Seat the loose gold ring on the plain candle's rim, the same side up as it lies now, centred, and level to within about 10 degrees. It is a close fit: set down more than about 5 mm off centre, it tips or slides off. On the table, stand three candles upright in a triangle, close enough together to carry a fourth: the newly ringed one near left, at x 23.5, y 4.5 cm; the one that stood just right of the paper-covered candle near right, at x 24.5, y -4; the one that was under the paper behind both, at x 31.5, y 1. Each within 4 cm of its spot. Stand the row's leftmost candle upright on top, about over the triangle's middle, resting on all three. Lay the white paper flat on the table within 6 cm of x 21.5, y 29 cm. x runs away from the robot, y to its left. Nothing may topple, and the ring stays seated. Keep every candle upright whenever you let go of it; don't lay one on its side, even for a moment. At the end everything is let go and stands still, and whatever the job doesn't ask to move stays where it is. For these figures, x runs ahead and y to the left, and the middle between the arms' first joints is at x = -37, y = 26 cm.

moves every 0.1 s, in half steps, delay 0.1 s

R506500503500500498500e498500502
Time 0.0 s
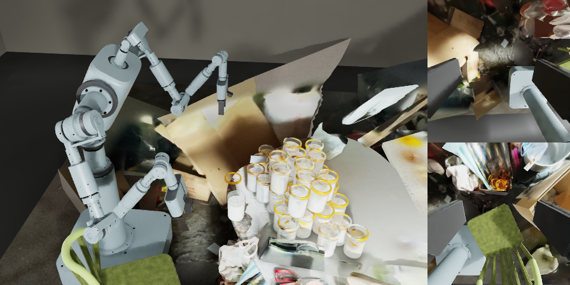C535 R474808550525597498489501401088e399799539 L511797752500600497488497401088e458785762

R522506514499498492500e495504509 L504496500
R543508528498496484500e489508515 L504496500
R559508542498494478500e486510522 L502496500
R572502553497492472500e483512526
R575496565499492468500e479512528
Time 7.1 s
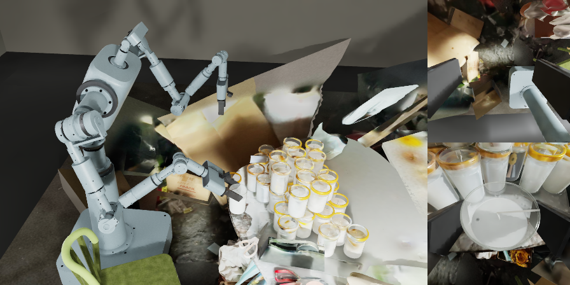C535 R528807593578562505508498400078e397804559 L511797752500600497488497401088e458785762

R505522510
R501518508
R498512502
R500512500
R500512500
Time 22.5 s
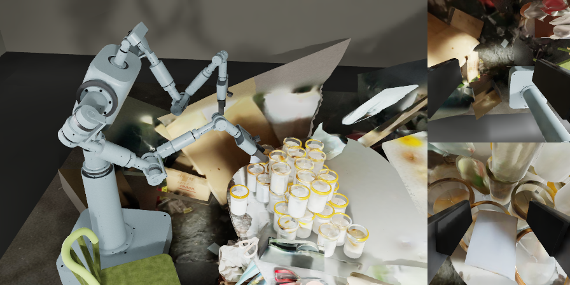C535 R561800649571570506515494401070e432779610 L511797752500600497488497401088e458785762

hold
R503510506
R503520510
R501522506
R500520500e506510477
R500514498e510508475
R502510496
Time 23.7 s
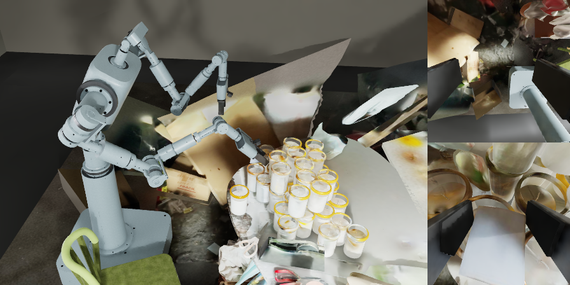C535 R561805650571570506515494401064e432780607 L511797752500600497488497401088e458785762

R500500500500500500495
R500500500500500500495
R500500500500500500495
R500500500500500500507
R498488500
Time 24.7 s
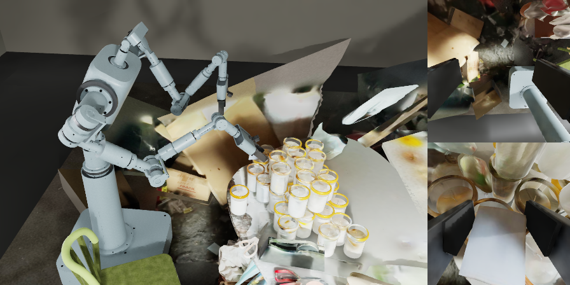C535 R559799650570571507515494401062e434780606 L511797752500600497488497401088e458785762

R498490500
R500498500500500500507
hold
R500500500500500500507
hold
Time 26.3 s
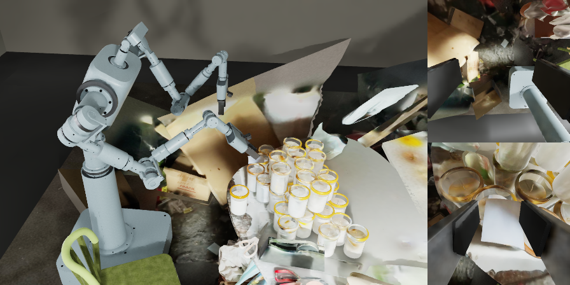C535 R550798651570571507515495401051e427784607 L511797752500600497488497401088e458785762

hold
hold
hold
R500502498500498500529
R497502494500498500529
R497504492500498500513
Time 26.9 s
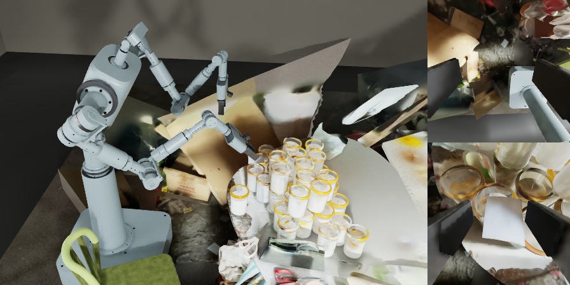C535 R549798650571571507515495401073e427784607 L511797752500600497488497401088e458785762

R498502496500496500500e506508477
R498502496e510506475
R499502492
R499502494500498498500
R498502496
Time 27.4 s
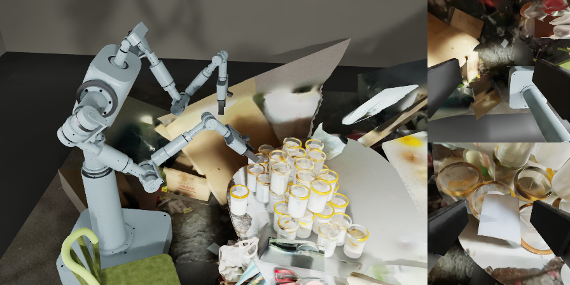C535 R549798649571570509518494402080e427786603 L511797752500600497488497401088e458785762

R498504496498496500500
R498502496
R498502496
R498502496500498500500e504504483
R498502496e506504481
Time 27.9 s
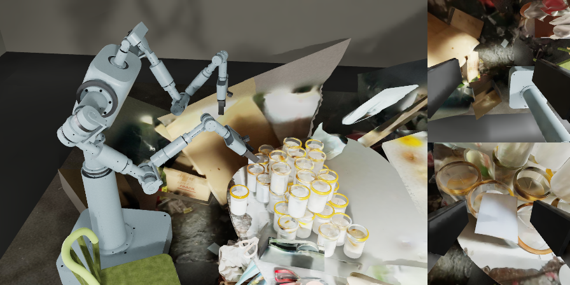C535 R548799648571570510520494402080e427787601 L511797752500600497488497401088e458785762

R499502494500496500500
hold
hold
hold
hold
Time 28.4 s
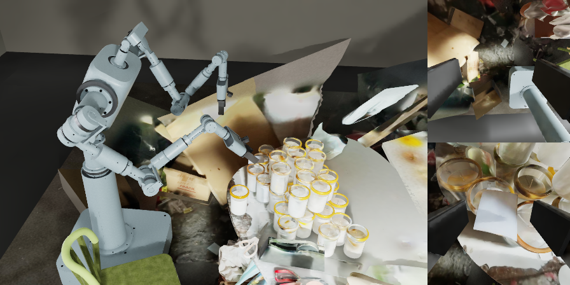C535 R548799648570570511522494403080e427787599 L511797752500600497488497401088e458785762

hold
R498512498
R496520496
R496516498
R498514500
R500516500
R500512500
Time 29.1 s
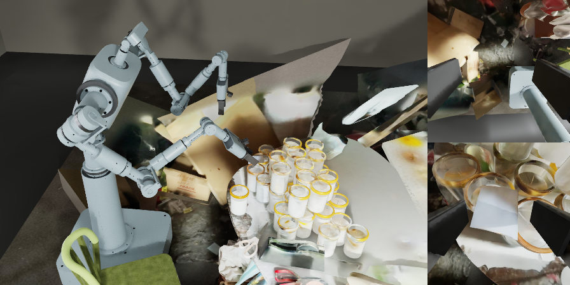C535 R547802647571570511522494403080e426789598 L511797752500600497488497401088e458785762

R500508500
R500506500
R500504500500500500495
R500502500500500500495
R500502500500502500495
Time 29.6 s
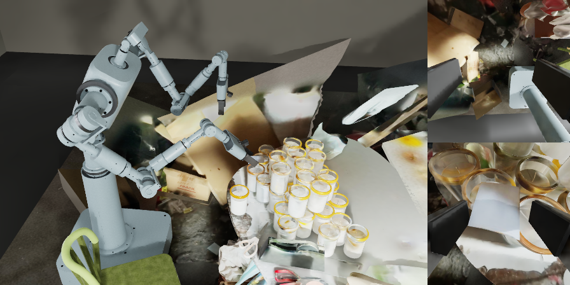C535 R547804647571570511522494403076e425789598 L511797752500600497488497401088e458785762

R500500500500502500495
R498500500500500500495
R500500500500500500495
R500502500500500500495
R500500500500500500495
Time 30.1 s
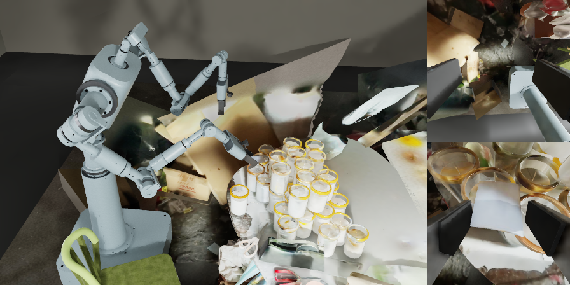C535 R547804647570570511522494403066e425789598 L511797752500600497488497401088e458785762

R500500500500500500495
R500500500500500500495
R500500500500500500495
R500500500500500502495
R500500500500500502495
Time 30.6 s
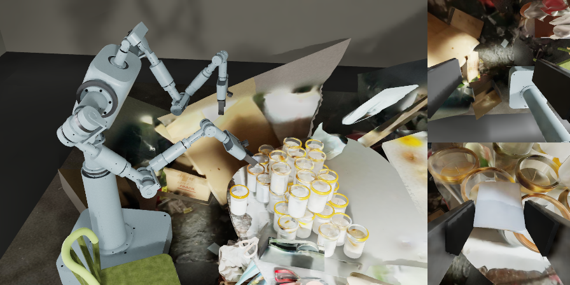C535 R547804647570570511522494403059e425789598 L511797752500600497488497401088e458785762

R500500500502500500495
R496490500500500500507
R496476498
R496472498
R496470498
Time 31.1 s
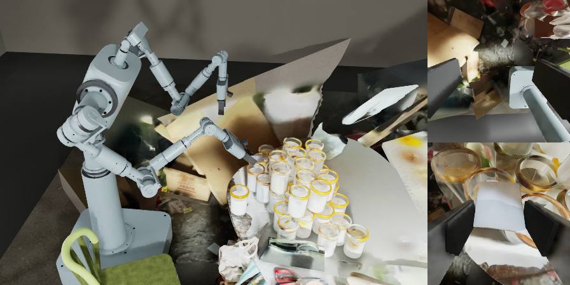C535 R546802647570571511522494403059e426789598 L511797752500600497488497401088e458785762

R496472500
R498478500
R498490500
hold
hold
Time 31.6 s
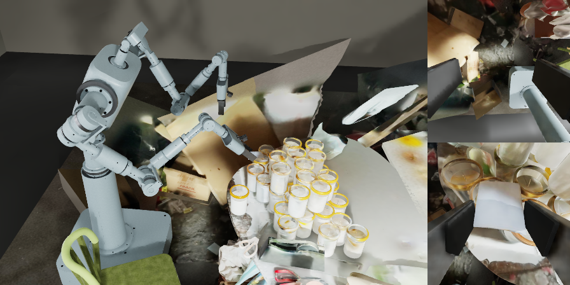C535 R545797647570571511522494403059e427788599 L511797752500600497488497401088e458785762

hold
R494502497e491506495
R479506490502500500500e481516490
R475508490e477518488
R487506493e487510493
hold
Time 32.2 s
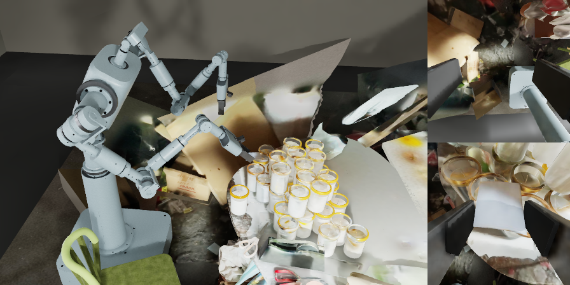C535 R542797646570570512521495402059e424790598 L511797752500600497488497401088e458785762

hold
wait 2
R471502507502498500500e478512500
R415502517506496501500e438530502
R405502516506496501500e430532505
R453502509e464516502
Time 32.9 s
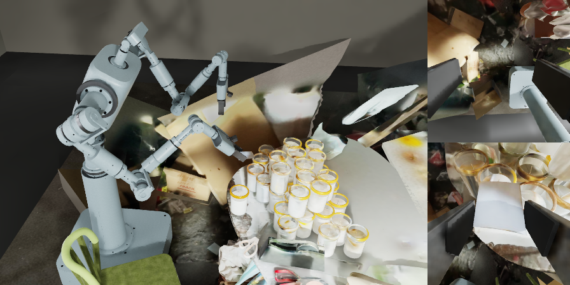C535 R532797647570570515523497403059e418793598 L511797752500600497488497401088e458785762

R488502503
hold
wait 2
R508532501e496508482
R519608504e488522445
R516670496500498502500e480530418
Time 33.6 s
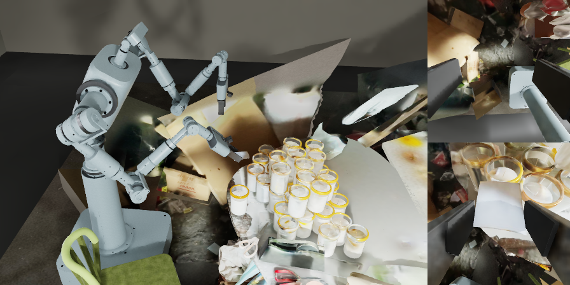C535 R530803649570569516524498403059e413796595 L511797752500600497488497401088e458785762

R503646486e479524432
R497574486e489512467
R498518496
hold
hold
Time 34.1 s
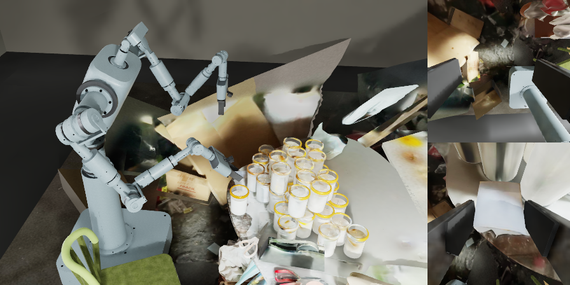C535 R530827647569571516525498403059e410800584 L511797752500600497488497401088e458785762

hold
R504510502502502500505
R510522501
R508524501
R504516500
R500512500
R498510500
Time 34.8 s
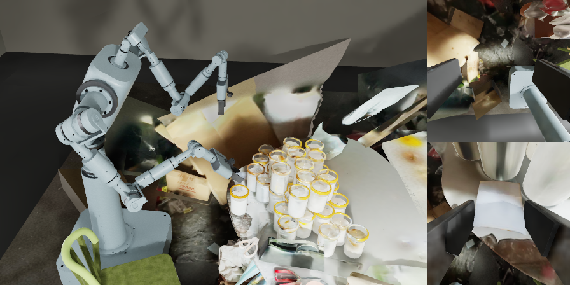C535 R532830648569570517524499403059e410800584 L511797752500600497488497401088e458785762

R500508500
R500506500500500500519
R500502498500500500519
R500500500500500500508
Re495500509
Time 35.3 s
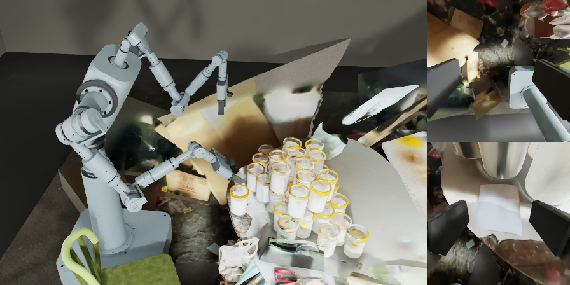C535 R532831648569570517525500403078e410800584 L511797752500600497488497401088e458785762

hold
hold
R498490498
R494478497
R496478498
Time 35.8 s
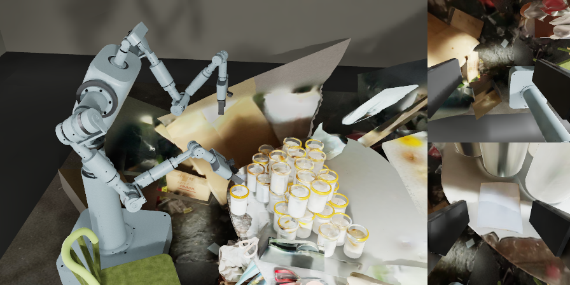C535 R531830648569570517525499403078e410800585 L511797752500600497488497401088e458785762

R496480498500500500460
R492476499500498500460
R490472499500498500474
R490472497500500500495
R492474497
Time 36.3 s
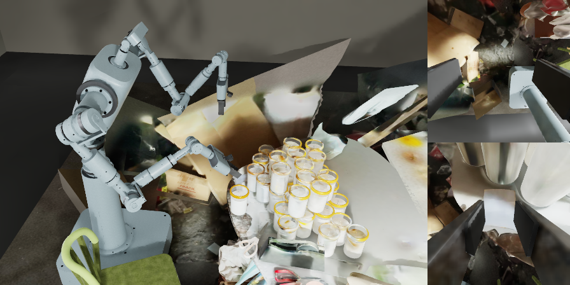C535 R529824648569571517525499403036e410800585 L511797752500600497488497401088e458785762

R496484498
R500494500
hold
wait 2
R502494498500496500500e502500496
R507472489502488498500e508500481
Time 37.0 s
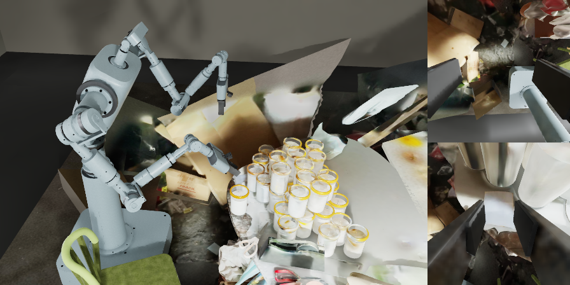C535 R528821648569571518526499403035e410800584 L511797752500600497488497401088e458785762

R512444479506478495500e515500464
R515420470507470491500e521498452
R513410471507468487500e521496450
R511414471505474485500e518496458
R506440477505484489500e511498471
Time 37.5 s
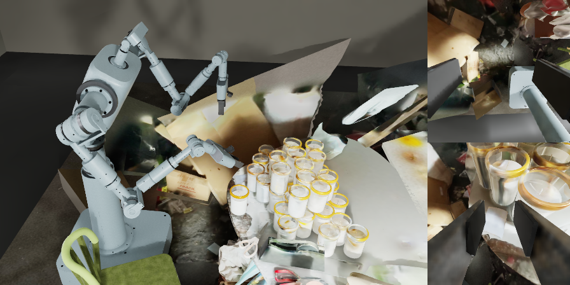C535 R531804643567565537549500413035e414799576 L511797752500600497488497401088e458785762

R503478490502494496500e503500488
R500496496
hold
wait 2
R510504497500494498500e503498494
R533510489502484496500e514494477
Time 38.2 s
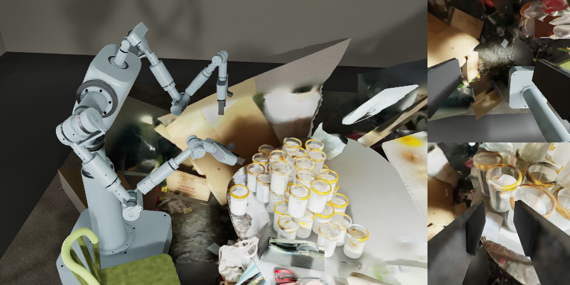C535 R531798641566562542554500416035e416799572 L511797752500600497488497401088e458785762

R550510477503480494500e523490466
R544502474505486493500e519492470
R520500484504494498500e507496485
R506502495
hold
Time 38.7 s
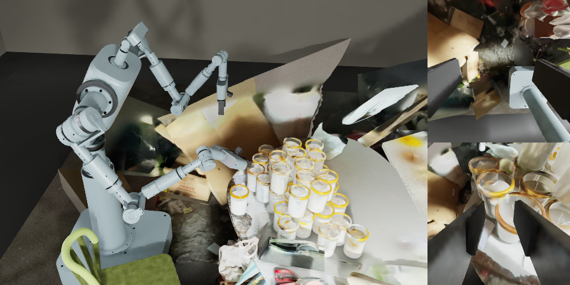C535 R539799636564558551563499423035e419797567 L511797752500600497488497401088e458785762

hold
hold
R507504507
R518508514
R520510516
R520512516e502498538
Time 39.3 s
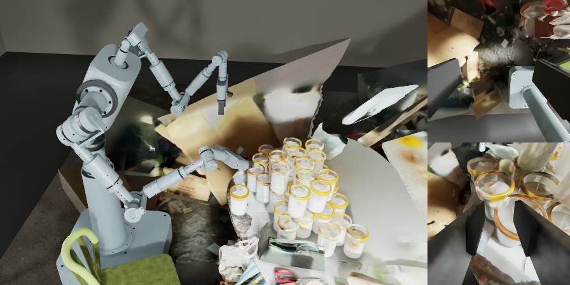C535 R542800638564557552563500422035e420797568 L511797752500600497488497401088e458785762

R513508511e496500541
R509512509
R509520509
R509522507
R507520505e492502525
